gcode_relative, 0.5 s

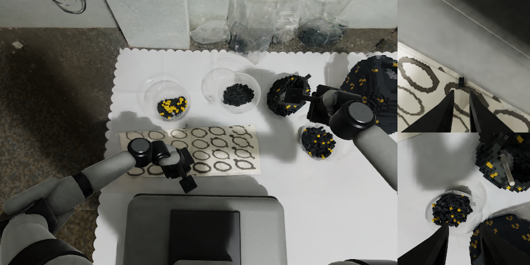R 447 -306 233, 9 -3 -100, 97 -23 10, 33. L 274 86 61, -28 -18 -94, -53 85 0, 16. Camera 198 9 939, 25 3 -97, 4 -100 -2

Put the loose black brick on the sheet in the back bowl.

T1 G91 G1 X0.0 Y0.0 Z0.0 A0.0 B0.0 C0.0 S34.2
T2 G91 G1 X-3.7 Y-2.7 Z-28.5 A0.2 B0.0 C-1.0 S15.7
